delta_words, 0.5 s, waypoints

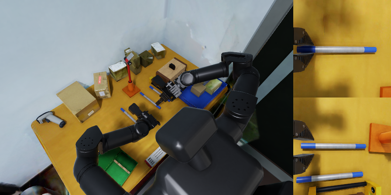R 88 931 600, -25 94 24, 68 0 73, 30. L -50 983 456, -25 94 24, 70 0 72, 16. Camera 1002, 0 83 56, 100 0 0

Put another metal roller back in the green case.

R left 4 down 33 near 1 cw 1 close 1 L left 4 up 37 near 10 cw 3 tipright 1 close 16
